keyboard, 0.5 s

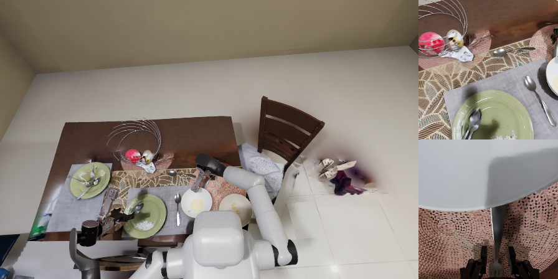R -36 1335 592, 8 99 12, -83 0 55, 28. L -442 1092 303, 17 82 54, 96 -1 -28, 71. Camera 1373, -2 83 55, 100 3 0

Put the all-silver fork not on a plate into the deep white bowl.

R> d1 f15 w2
